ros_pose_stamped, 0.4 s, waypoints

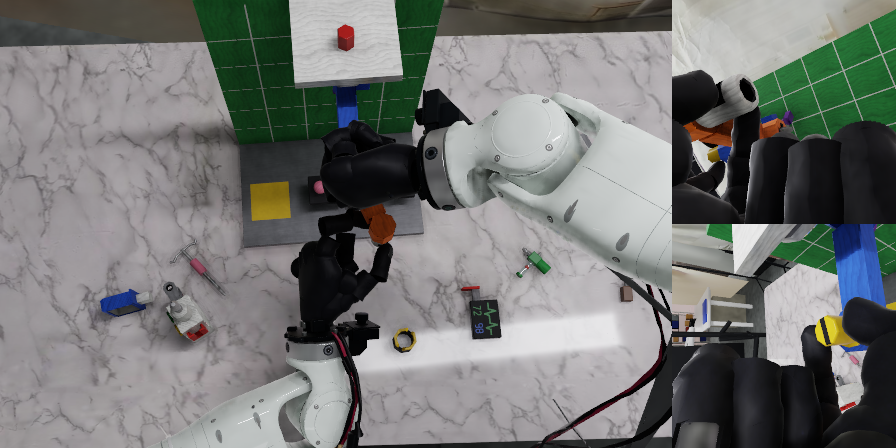R 485 -43 375, 66 12 -74, 23 -97 4, 14, tips -10 -142 194, 1 -155 181, -30 -137 94, -13 -136 82, 2 -128 80. L 408 -81 273, 38 -86 33, 91 41 2, 21, tips -29 151 184, -20 170 179, -29 139 86, -18 136 76, 1 130 70. Camera 165 -24 1124, 29 0 -96, -2 -100 0
right_pose: {position: {x: 0.4846, y: -0.0425, z: 0.3752}, orientation: {x: -0.925, y: -0.114, z: -0.361, w: 0.022}}
right_gripper: {position: 0.0143}
right_thumb: {thumb_x: -0.0104, thumb_y: -0.1416, thumb_z: 0.1942}
right_index: {index_x: 0.0007, index_y: -0.1551, index_z: 0.1814}
right_middle: {middle_x: -0.0297, middle_y: -0.1375, middle_z: 0.0945}
right_ring: {ring_x: -0.0133, ring_y: -0.1362, ring_z: 0.0825}
right_little: {little_x: 0.0019, little_y: -0.1284, little_z: 0.0802}
left_pose: {position: {x: 0.4085, y: -0.0811, z: 0.2733}, orientation: {x: 0.319, y: 0.481, z: -0.440, w: 0.688}}
left_gripper: {position: 0.0206}
left_thumb: {thumb_x: -0.0289, thumb_y: 0.1513, thumb_z: 0.1843}
left_index: {index_x: -0.0200, index_y: 0.1701, index_z: 0.1792}
left_middle: {middle_x: -0.0289, middle_y: 0.1388, middle_z: 0.0855}
left_ring: {ring_x: -0.0179, ring_y: 0.1357, ring_z: 0.0756}
left_little: {little_x: 0.0010, little_y: 0.1302, little_z: 0.0696}

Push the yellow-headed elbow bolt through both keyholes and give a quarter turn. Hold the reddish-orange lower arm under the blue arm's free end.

right_pose: {position: {x: 0.4831, y: -0.0450, z: 0.3726}, orientation: {x: -0.901, y: -0.245, z: -0.352, w: 0.068}}
right_gripper: {position: 0.0000}
right_thumb: {thumb_x: -0.0104, thumb_y: -0.1415, thumb_z: 0.1943}
right_index: {index_x: 0.0004, index_y: -0.1558, index_z: 0.1820}
left_pose: {position: {x: 0.4122, y: -0.0854, z: 0.2741}, orientation: {x: 0.302, y: 0.491, z: -0.414, w: 0.704}}
left_gripper: {position: 0.0000}
left_thumb: {thumb_x: -0.0294, thumb_y: 0.1513, thumb_z: 0.1844}
left_index: {index_x: -0.0202, index_y: 0.1703, index_z: 0.1793}
